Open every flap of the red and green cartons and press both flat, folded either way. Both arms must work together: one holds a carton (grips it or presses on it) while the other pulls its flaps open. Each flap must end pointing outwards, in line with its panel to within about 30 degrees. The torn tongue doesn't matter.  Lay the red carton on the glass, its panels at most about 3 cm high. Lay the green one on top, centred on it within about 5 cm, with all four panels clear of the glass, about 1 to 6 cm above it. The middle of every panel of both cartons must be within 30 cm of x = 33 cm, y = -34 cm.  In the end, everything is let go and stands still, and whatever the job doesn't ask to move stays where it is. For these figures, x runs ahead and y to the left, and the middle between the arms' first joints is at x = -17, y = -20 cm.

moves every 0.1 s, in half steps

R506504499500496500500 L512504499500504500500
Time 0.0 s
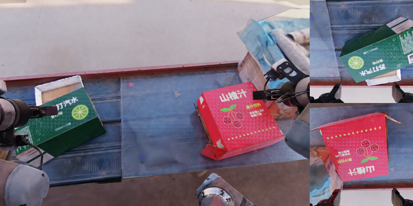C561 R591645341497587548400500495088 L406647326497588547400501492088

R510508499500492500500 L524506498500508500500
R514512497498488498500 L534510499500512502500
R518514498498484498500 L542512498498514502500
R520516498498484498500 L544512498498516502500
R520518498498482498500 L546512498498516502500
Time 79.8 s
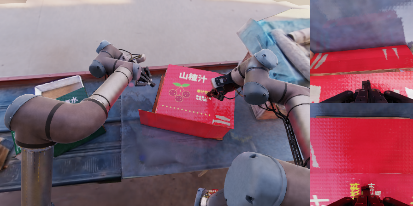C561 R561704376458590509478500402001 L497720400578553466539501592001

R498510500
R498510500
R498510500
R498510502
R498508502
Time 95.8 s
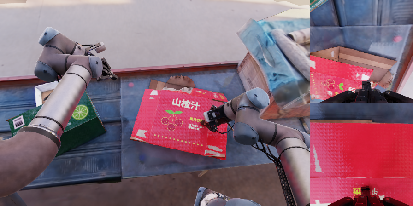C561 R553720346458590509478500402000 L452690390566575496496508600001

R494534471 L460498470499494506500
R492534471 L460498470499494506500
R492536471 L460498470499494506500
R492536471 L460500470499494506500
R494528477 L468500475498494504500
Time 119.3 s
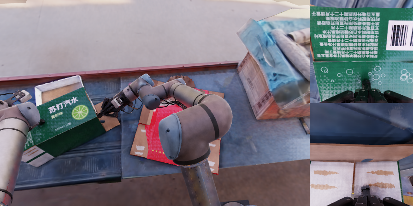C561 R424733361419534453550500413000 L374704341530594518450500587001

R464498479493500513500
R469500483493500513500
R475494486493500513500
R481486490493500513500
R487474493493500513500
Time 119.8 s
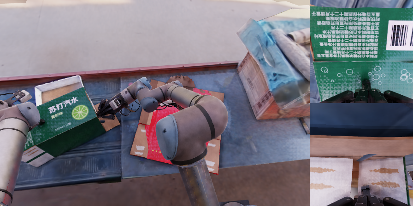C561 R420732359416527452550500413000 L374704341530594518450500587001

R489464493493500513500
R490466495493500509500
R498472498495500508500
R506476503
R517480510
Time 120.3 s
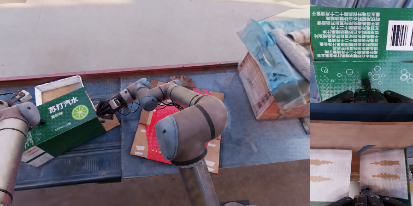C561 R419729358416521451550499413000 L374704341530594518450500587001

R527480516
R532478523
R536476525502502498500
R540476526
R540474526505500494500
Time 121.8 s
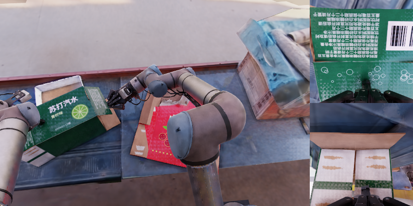C561 R434720367419533453550499413000 L374704341530594518450500587001

R530468519509500485500
R527470516509502487500
R523470514507502489500
R517470512507502491500
R513472509505500492500
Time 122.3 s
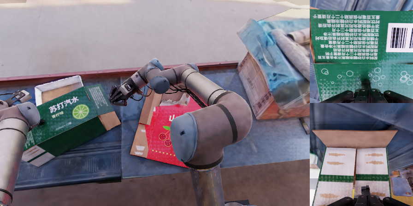C561 R438716369421540454550500413000 L374704341530594518450500587001

R511474507505500492500
R509474507505500494500
R509474507505500494500
R508476505505500494500
R508478505
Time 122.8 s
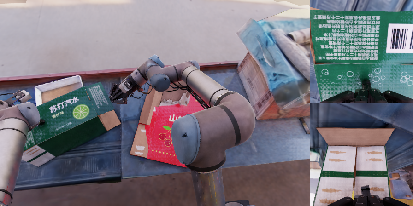C561 R439713370422544455550500413000 L374704341530594518450500587001

R506480505
R506482505
R506484505502500496500
R506486503
R506486503
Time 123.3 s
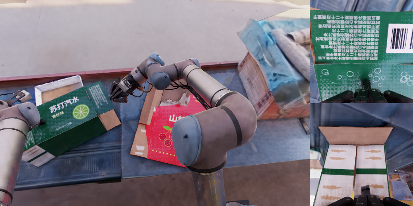C561 R439711370423545455550500413000 L374704341530594518450500587001

R506486503
R504488502502502496500
R504488504
R504488504
R504488502
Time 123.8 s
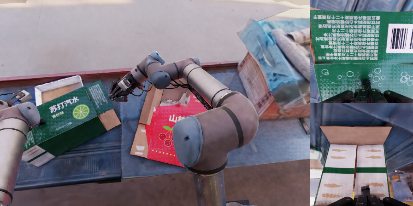C561 R440709370423547456550500413000 L374704341530594518450500587001

R504490502
R504490502502500498500
R504490502
R506488503
R504488502
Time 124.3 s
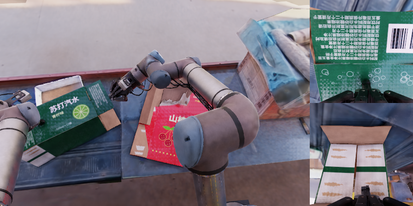C561 R440708370424548456550500413000 L374704341530594518450500587001

R504490502
R504492502
R504494502
R504496502
R502496502
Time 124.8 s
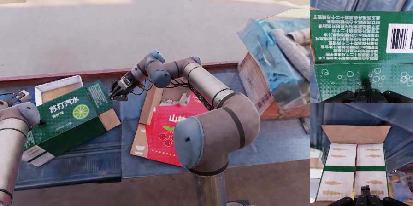C561 R440707371424548456550500413000 L374704341530594518450500587001

hold
hold
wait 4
R496512498500502500500
R494524495498506502500
R493536491498508504500
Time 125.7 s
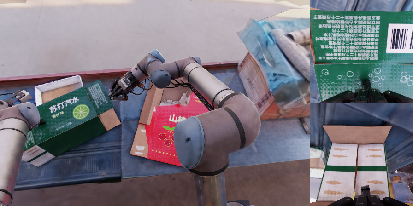C561 R440708371423548457549500413000 L374704341530594518450500587001

R491544487495510506500
R489550487495510508500
R489552485495512508500
R489552487495512510500
R489552485493512509500
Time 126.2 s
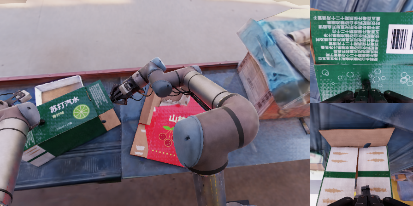C561 R439714370419544461544501410000 L374704341530594517450500587001

R487550485495510508500
R485550485495510508500
R483550484495510506500
R479550484495508506500
R479550484495508506500
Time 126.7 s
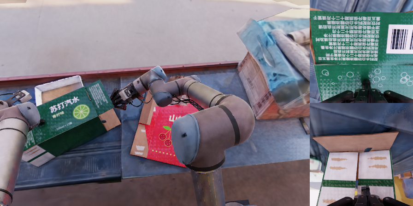C561 R436721368416541465539501408000 L374704341530594517450500587001

R479550484495508506500
R479548484495508506500
R483542484495506506500
R481540484497506506500
R481542484497506506500
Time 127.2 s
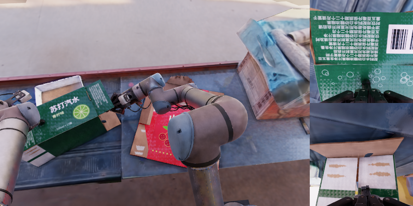C561 R434727367413537468535501406000 L374704341530594517450500587001

R479544484497508506500
R479546484497508506500
R477546484495508506500
R477548482495508506500
R477548482495508506500
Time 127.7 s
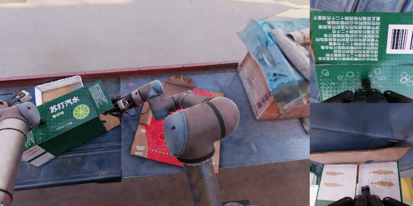C561 R430733365411534471531501405000 L374704341530594517450500587001

R481540484498506504500
R475530484
R469520483
R461512483
R455508484
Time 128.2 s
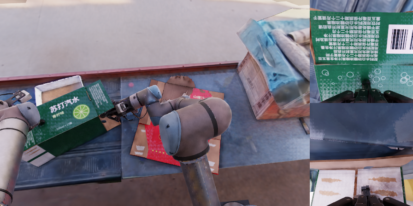C561 R426736363410533473529501404000 L374704341530594517450500587001

R453506484
R451506484
R451506484
R457504488
R463504491
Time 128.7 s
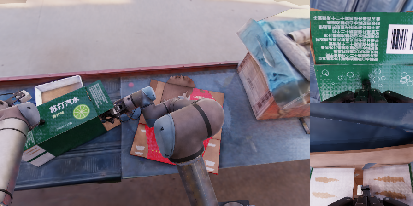C561 R420737361409533473529501404000 L374704341530594517450500587001

R473504506
R482504517
R500506524
R516506525
R528506527
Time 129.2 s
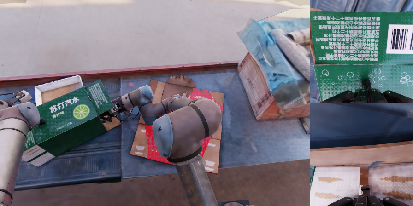C561 R418737363410533473529501404000 L374704341530594517450500587001

R528504521
R528502523498498500500
R528500525
R530502529498496498500
R531502535500494498500
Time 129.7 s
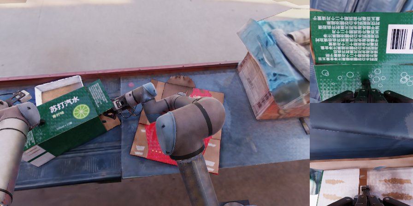C561 R422737367410533472530500404000 L374704341530594517450500587001

R531500537500494498500
R531500539500494498500
R531500539500494498500
R527500534500494498500
R521500536500494498500
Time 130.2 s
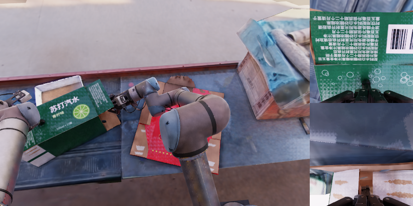C561 R427737373411534469533500405000 L374704341530594517450500587001

R517500540500494498500
R512500543502494498500
R510502545502494496500
R508504547500494496500
R508506547500494496500
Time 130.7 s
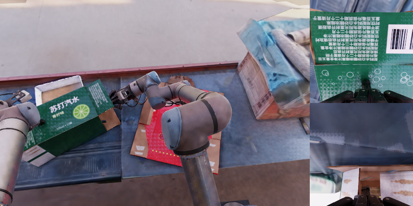C561 R428737380413536467535500406000 L374704341530594517450500587001

R508506547500494496500
R506506541
R500506540
R495506540500494498500
R488506541500494498500
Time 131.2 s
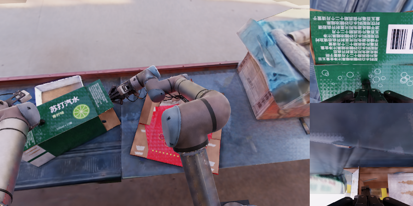C561 R429737386414537465538500407000 L374704341530594517450500587001

R486506543500494498500
R484508543500494496500
R482508543500494496500
R480508542500494496500
R481506536500494498500
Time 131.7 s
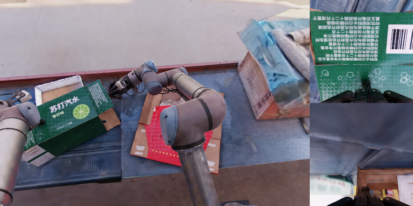C561 R426737393416539463540500409000 L374704341530594517450500587001

R491506513
R501504492
R508504473498496502500
R513502461
R518498455496498504500
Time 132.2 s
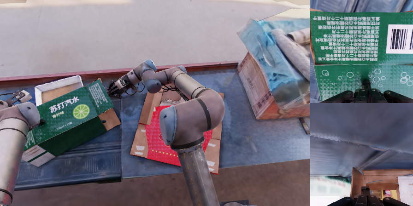C561 R426737393416539461542500409000 L374704341530594517450500587001

R516498459
R518498459
R518498459498498504500
R518498457
R520498456497498506500
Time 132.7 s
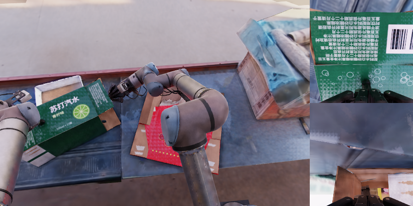C561 R429737387416537460543500410000 L374704341530594517450500587001

R520498454
R518498459
R507500462498498504500
R495502467
R487504471498498504500
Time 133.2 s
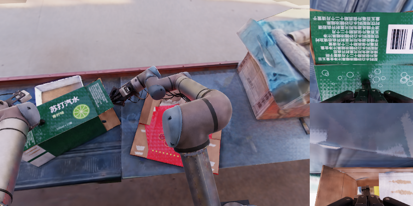C561 R431737381416535459544500410000 L374704341530594517450500587001

R480504472
R478504472498498504500
R480506476
R482506476498500504500
R484508479
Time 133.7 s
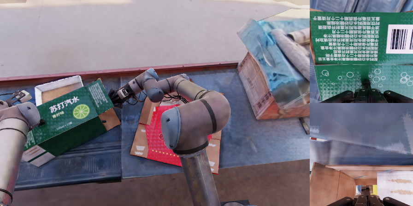C561 R428737378415533458544501410000 L374704341530594517450500587001

R486508481
R486508481498498502500
R487508483
R487508485498498502500
R489508485
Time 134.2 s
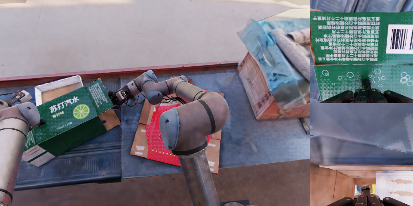C561 R426737376415532458545501410000 L374704341530594517450500587001

R489508487
R491506489
R493508489
R493508487498500502500
R493508489
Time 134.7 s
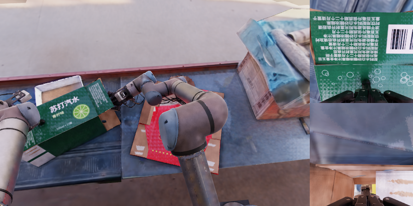C561 R425737375415531458545501411000 L374704341530594517450500587001

R493508489
R493508489
R493508489
R493508489
R493506489498498502500
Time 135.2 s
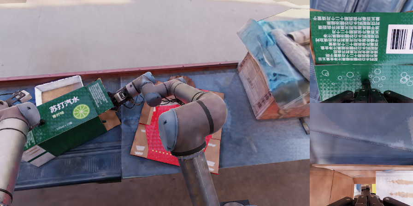C561 R424737374415530458545501411000 L374704341530594517450500587001

R493506487
R495506490
R495506492
R497506494
R497506494
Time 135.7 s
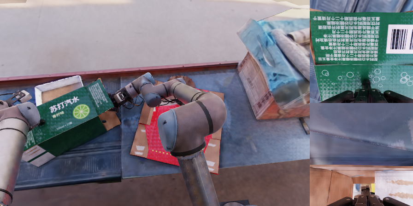C561 R423738373415530457545501411000 L374704341530594517450500587001

R498504496
R498504496
R498504496
R498504498
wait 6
R490498495
R479498490
R469498485
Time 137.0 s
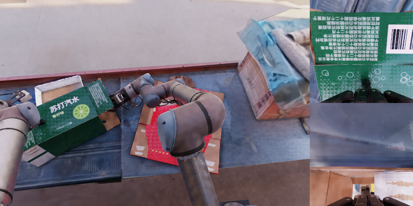C561 R422738372415529457545500411000 L374704341530594517450500587001

R462500481500498500500
R467500483
R465500483
R465500483
R462500481500496500500
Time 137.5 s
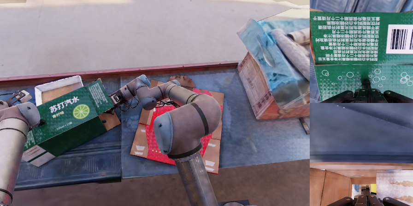C561 R417738369415529456546500411000 L374704341530594517450500587001

R460500478
R465500483
R472500481500492500500
R476500480500486500500
R490500475500476500500
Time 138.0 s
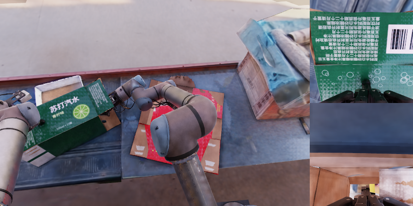C561 R412738367417529453549500413000 L374704341530594517450500587001

R501500470500466500500
R516500481500464500500
R529500494500462500500
R536498505500464500500
R533498509500472500500
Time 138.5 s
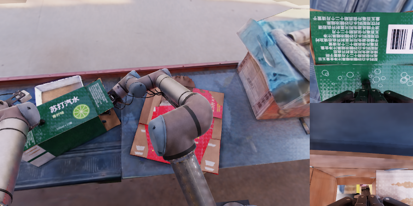C561 R413739365427530439564500423000 L374704341530594517450500587001

R537496513500482500500
R539498513500492500500
R543498514502498498500
R547500514
R549498514502504496500
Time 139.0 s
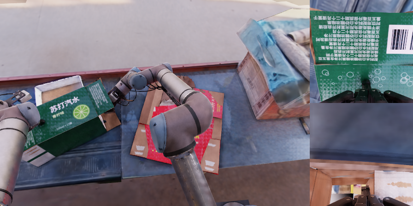C561 R419739367430530435568500426000 L374704341530594517450500587001

R549496516504504496500
R551498516504506496500
R549498516504506496500
R549498508504506496500
R550496502504504496500
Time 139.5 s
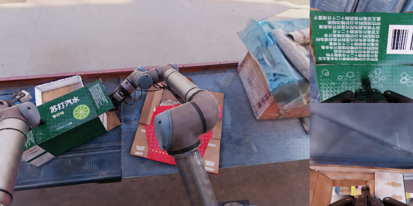C561 R426739369429533438566500425000 L374704341530594517450500587001

R551496496504504496500
R551496492504504496500
R551496490502504496500
R551496488502506496500
R549496488502506496500
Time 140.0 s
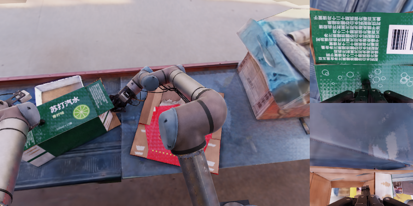C561 R433738367428535440564500423000 L374704341530594517450500587001

R549498488504506496500
R537498491
R533498487
R527498484502502498500
R526496480502502498500
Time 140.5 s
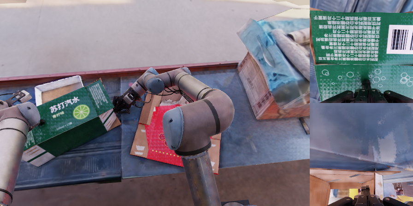C561 R439738366427537442562500422000 L374704341530594517450500587001

R524496480502504496500
R524496480
R522498482
R520498482
R518498483
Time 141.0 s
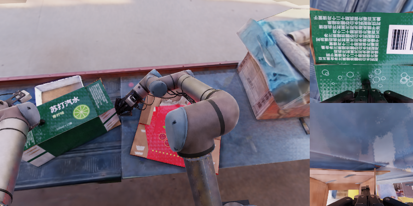C561 R442738363427538443561500421000 L374704341530594517450500587001

R515498485502502498500
R515498487
R513498489
R513498489
R511498491
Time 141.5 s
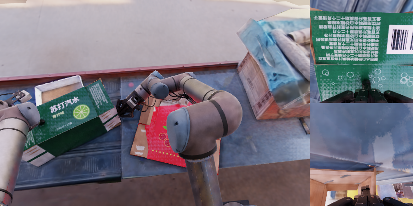C561 R444738361427539444561500421000 L374704341530594517450500587001

R511498491502502498500
R511498493
R509498493
R509498493
R508498495
